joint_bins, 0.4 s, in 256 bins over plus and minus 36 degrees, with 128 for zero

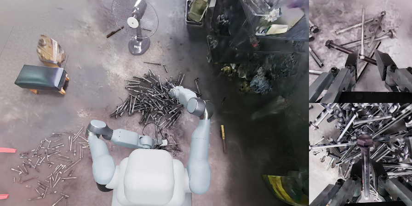R joints 32 83 -130 58 -112 -6 15, 667 -85 205, 35 30 -89, -90 -16 -41, 14. L joints 9 -60 85 -107 -62 31 -20, 227 -91 129, 9 -50 -86, -97 -22 3, 27. Camera 56 -19 1564, 36 2 -93, 4 -100 -1

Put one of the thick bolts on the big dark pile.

128 128 128 128 128 128 128 0 119 125 139 129 129 128 131 69
